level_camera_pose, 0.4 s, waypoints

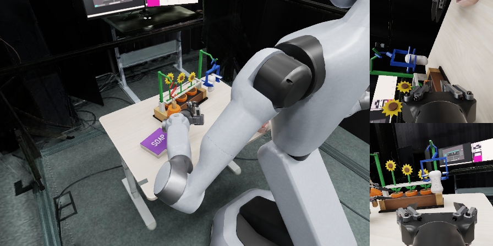R 260 727 975, -79 6 60, 61 12 79, 88. L 53 719 926, 30 34 89, 7 92 -37, 21. Camera 825, -1 67 74, 100 1 0
R565682494421506560561512579088 L513680482530534589507592463021

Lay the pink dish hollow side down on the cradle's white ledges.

R595688470418506557557505582090 L513680482530534589507592463022
